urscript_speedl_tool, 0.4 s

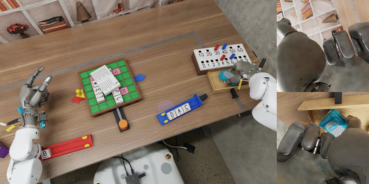R 419 742 431, 0 100 0, -61 0 -80, 47, tips -67 -136 232, -64 -195 233, -30 -138 133, -6 -138 135, 8 -150 123. L -345 633 377, 72 -9 69, -57 48 66, 94, tips -80 113 220, -84 227 218, -35 150 122, -17 156 123, 5 158 114. Camera 783, 0 90 44, 100 0 0

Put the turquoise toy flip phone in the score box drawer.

speedl(in_tool([-0.002, -0.005, 0.029, 0.00, 0.00, 0.00]), a=5) # right
rq_move(140) # right
set_thumb([0.000, 0.000, 0.000]) # right
set_index([0.000, 0.000, 0.000]) # right
set_middle([0.000, 0.000, 0.000]) # right
set_ring([0.000, 0.000, 0.000]) # right
set_little([0.000, 0.000, 0.000]) # right
speedl(in_tool([0.000, 0.000, 0.000, 0.00, 0.00, 0.00]), a=5) # left
rq_move(0) # left
set_thumb([0.000, 0.000, 0.000]) # left
set_index([0.000, 0.000, 0.000]) # left
set_middle([0.000, 0.000, 0.000]) # left
set_ring([0.000, 0.000, 0.000]) # left
set_little([0.000, 0.000, 0.000]) # left
